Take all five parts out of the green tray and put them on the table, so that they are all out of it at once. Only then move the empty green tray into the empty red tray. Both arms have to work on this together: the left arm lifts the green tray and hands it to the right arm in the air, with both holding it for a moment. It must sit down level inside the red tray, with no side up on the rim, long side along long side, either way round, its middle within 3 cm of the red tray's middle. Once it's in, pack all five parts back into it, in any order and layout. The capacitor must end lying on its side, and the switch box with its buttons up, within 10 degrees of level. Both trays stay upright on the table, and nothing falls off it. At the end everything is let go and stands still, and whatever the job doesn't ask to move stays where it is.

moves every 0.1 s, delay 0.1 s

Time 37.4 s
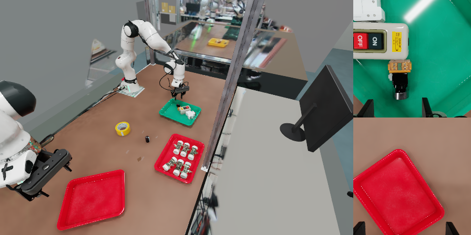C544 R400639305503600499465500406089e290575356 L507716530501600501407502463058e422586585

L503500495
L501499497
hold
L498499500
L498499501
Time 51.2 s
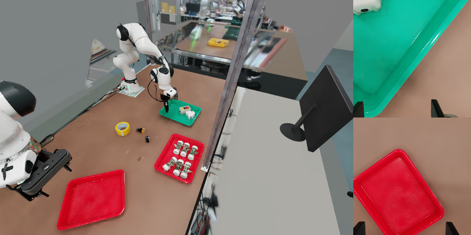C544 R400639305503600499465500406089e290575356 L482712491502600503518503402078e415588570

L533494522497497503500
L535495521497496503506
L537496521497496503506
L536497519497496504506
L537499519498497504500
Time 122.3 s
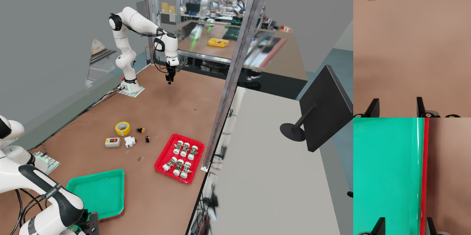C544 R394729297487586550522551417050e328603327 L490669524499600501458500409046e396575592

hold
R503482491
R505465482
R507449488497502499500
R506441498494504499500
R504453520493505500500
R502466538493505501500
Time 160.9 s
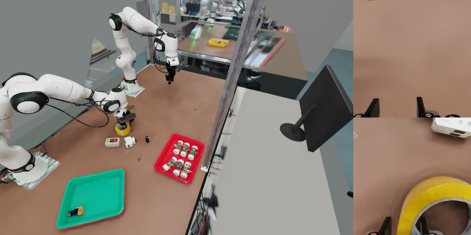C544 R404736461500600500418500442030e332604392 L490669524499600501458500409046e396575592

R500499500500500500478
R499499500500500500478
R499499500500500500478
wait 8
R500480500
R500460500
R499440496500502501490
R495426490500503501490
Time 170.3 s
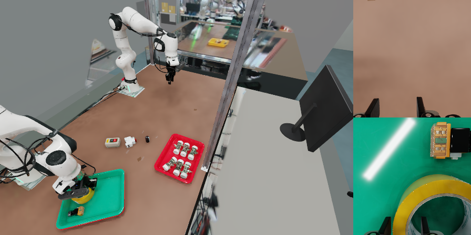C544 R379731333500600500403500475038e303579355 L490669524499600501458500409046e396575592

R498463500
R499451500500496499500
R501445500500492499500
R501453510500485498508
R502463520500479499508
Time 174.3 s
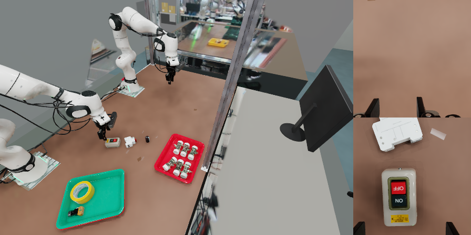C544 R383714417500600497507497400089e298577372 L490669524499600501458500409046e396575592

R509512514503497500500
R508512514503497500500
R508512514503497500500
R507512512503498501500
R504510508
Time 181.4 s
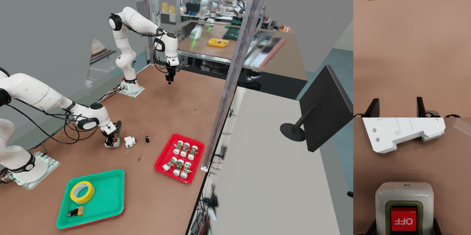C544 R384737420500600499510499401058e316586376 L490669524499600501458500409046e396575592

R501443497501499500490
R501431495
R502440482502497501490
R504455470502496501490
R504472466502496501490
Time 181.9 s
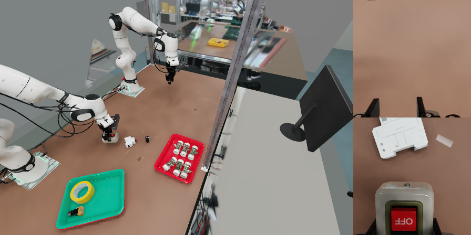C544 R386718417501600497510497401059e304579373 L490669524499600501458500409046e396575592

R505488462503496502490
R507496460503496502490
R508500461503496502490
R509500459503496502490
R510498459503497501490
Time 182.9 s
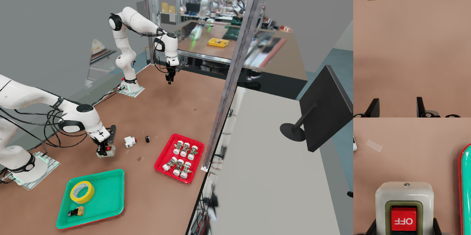C544 R392712384500600497515497401059e297577366 L490669524499600501458500409046e396575592

R511496459503496500490
R512496461503497500490
R513496460503497500490
R515496459503496500490
R516496460503496500490
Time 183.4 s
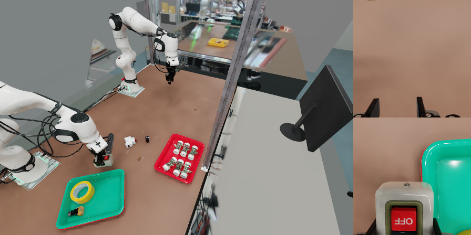C544 R394712368500600497517497401059e297576363 L490669524499600501458500409046e396575592

R518497459503496501490
R519499459503496501490
R519501460503496501490
R520516465503496501490
R519531470503495501490
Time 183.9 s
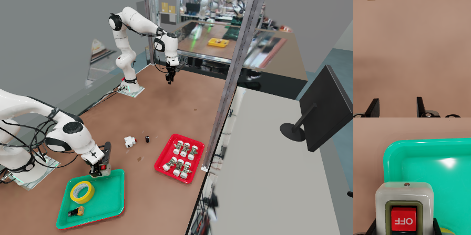C544 R396709350501600497520497402059e298577360 L490669524499600501458500409046e396575592

R520540476503495502490
R520547485503496501490
R521548491503497500490
R520539496503497500490
R518535497503497500490
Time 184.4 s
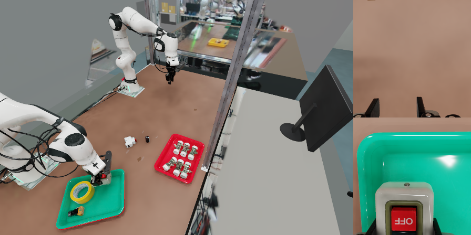C544 R397719343500600497522498402059e305579358 L490669524499600501458500409046e396575592

R517530497502497499490
R517527497502498499490
R515524497502498499490
R514523497502498499490
R514522497502498499490
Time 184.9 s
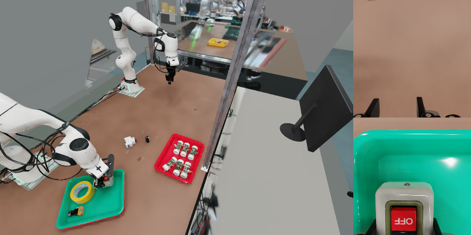C544 R398726343499600498523498403059e311582357 L490669524499600501458500409046e396575592

R513522497
R512522497
R512522497
R512520496
R512517496
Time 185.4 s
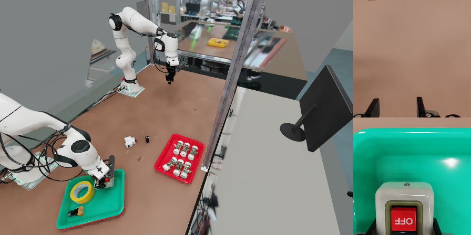C544 R398730343499600498523498403059e313583356 L490669524499600501458500409046e396575592

R512514496
R512513496
R512512496
R511512497
R508510499
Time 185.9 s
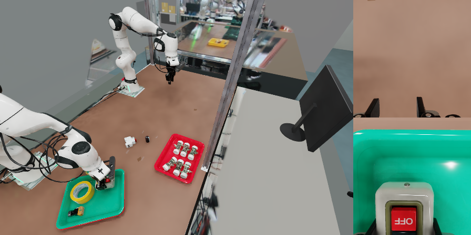C544 R399731343500600498524498403059e315584356 L490669524499600501458500409046e396575592

R506507501
R503503503
R500499503501500500519
R499496503500500500519
R498496501500500500519
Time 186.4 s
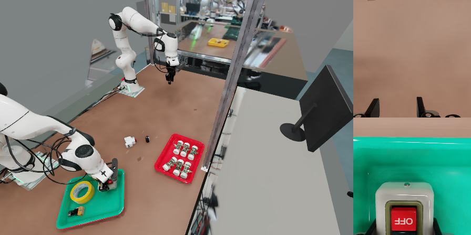C544 R401735342500600500524500403061e319586355 L490669524499600501458500409046e396575592

R497496500500500500513
R495497500
R494497500
R495497500
R495497501
R494498501
R494498501
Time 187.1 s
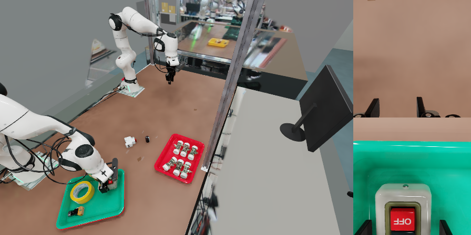C544 R402734342501600500524500403077e319586355 L490669524499600501458500409046e396575592

R495499501
R496499500
hold
hold
hold
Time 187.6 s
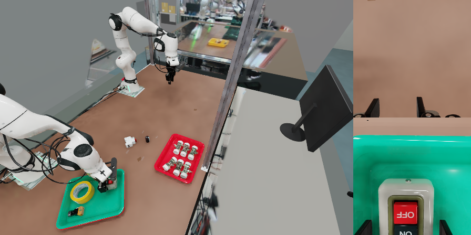C544 R400733343500600500524500403077e317585355 L490669524499600501458500409046e396575592

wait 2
R501482500
R501462500
R502443503
R504431506500498499500
R506442520
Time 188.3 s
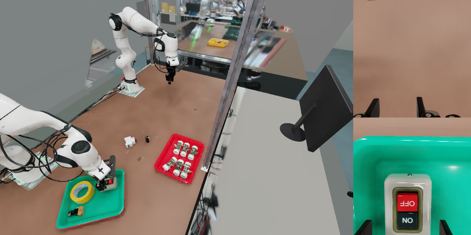C544 R400727343499600500525500403077e313583356 L490669524499600501458500409046e396575592

R508459533500497499500
R508478539
R509493544
R511501547500500500500
R511503545
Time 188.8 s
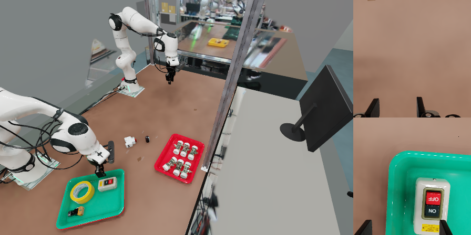C544 R401710355500600500530500405077e302578360 L490669524499600501458500409046e396575592

R513503546500501500505
R514503547500501500506
R515503545500501500505
R517503546
R518505547499501500500
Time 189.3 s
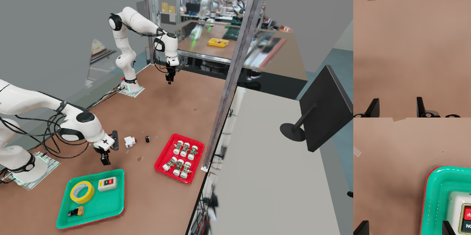C544 R401709372501600500533500406083e302578363 L490669524499600501458500409046e396575592

R519506546
R520508547499501501500
R521509547
R521510545499501501500
R522510545498500501500
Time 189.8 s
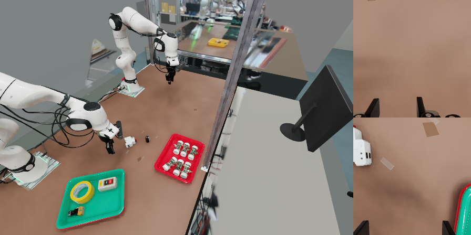C544 R403708389501600501535501406083e304579366 L490669524499600501458500409046e396575592

R522510546
R522510545498500500500
R522511547498500500505
R521511545498500500505
R520512541498501500505
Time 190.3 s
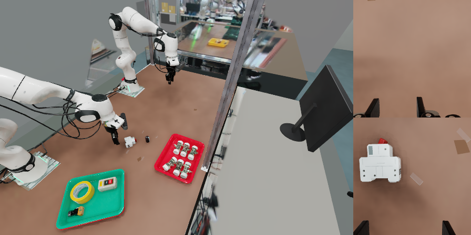C544 R405708406500600502538501407085e309581369 L490669524499600501458500409046e396575592

R520512532
R519516525498501500500
R518519519
R517521517
R516520515497502500500
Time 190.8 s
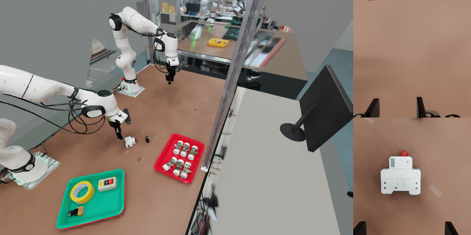C544 R407709416500600502539502408087e313583372 L490669524499600501458500409046e396575592

R516519515
R516518514
R515517513498501499500
R515517512
R515517512
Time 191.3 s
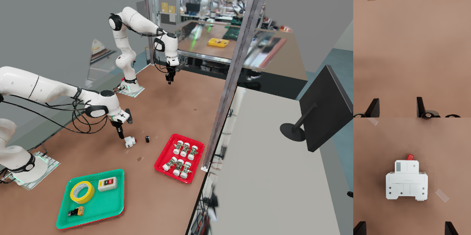C544 R407712420499600501540501408087e316585373 L490669524499600501458500409046e396575592

R515515510
R515514509498502498500
R515512507498502498500
R515512506499502498500
R515511506499503498500
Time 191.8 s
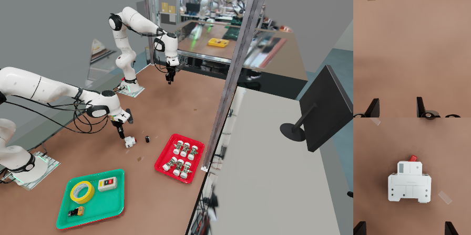C544 R407714421499600501541501409087e317586374 L490669524499600501458500409046e396575592

R515511506499503498500
R513511506
R509510505
R505507503
R503502500
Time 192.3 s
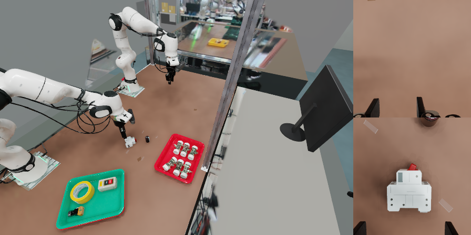C544 R411716423500600500539500408087e320588375 L490669524499600501458500409046e396575592

R501498498
R499496497
R498496498
R497497498
R497497498
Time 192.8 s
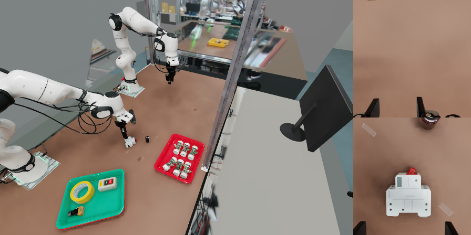C544 R412717423500600500538500408087e321589375 L490669524499600501458500409046e396575592

R497497498
R497497498
R497497498
R497497498
R496498498
R496499498
R496500498
R496500498
R498500499
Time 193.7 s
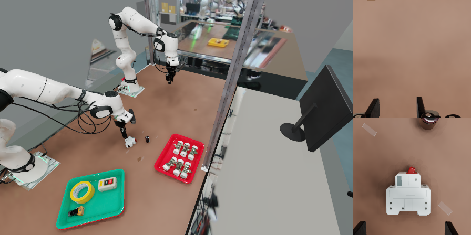C544 R412716423501600500539500408087e321588375 L490669524499600501458500409046e396575592

hold
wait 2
R503511502
R506521503
R507531504
R509539505
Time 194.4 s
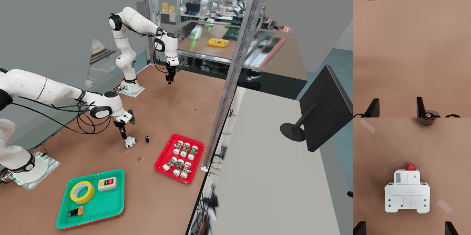C544 R411717422500600499539499408087e321589375 L490669524499600501458500409046e396575592

R509545506
R509545506
R509536506
R508531506
R509525506
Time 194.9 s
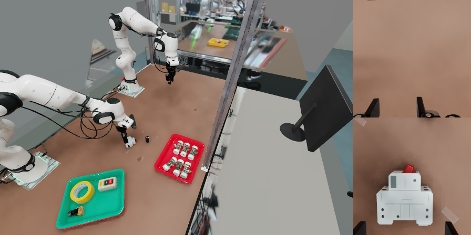C544 R410729422500600499539499408087e326593376 L490669524499600501458500409046e396575592

R509523506
R509520506
R508520506
R507520506
R506520505
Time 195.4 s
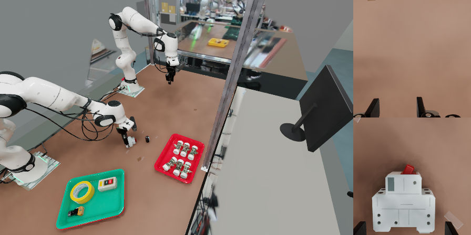C544 R410733422500600499539499408087e328595377 L490669524499600501458500409046e396575592

R506521505
R506520505
R506517505
R506514505
R506512505
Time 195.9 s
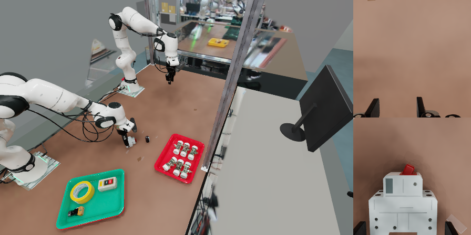C544 R410736422500600499539499408087e330596377 L490669524499600501458500409046e396575592

R506511505
R506510505
R505508504
R505504503500500501460
R505501502500499501460
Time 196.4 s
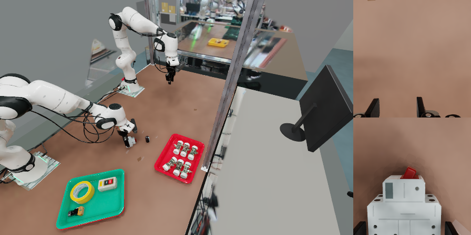C544 R411739423500600500539500408087e331598378 L490669524499600501458500409046e396575592

R503498501500499500460
R500498500500499501460
R498498499499499501460
R498498499499499501460
R498498499
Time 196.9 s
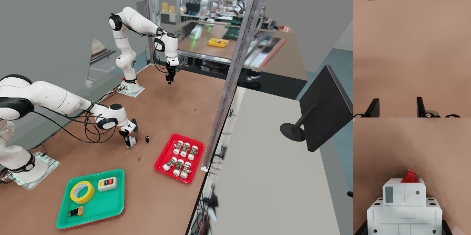C544 R412740423501600500539500408077e332599378 L490669524499600501458500409046e396575592

R498498499
R499498500
hold
hold
hold
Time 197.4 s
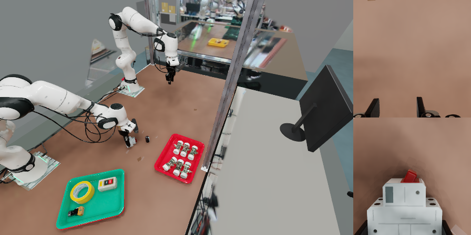C544 R412740423500600499539499408077e332599378 L490669524499600501458500409046e396575592

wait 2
R500479500
R500459500
R499439494501508500490
R497425489501517500490
R494433476502524500490
